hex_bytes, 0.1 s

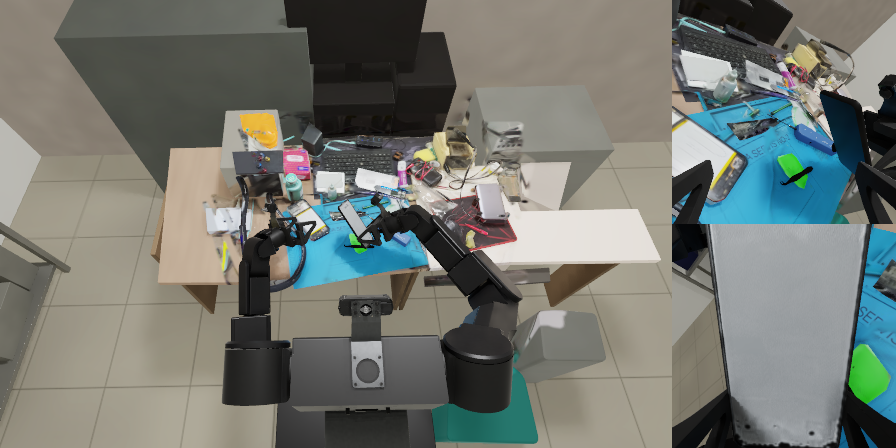R 70 1083 574, -82 57 -3, 37 57 73, 72. L -120 1043 597, 71 27 65, 66 -58 -47, 99. Camera 1207, -2 87 49, 100 2 0

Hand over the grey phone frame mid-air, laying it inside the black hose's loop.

8507ED81689A8AB848AE782D83E85F72A7D37B802E
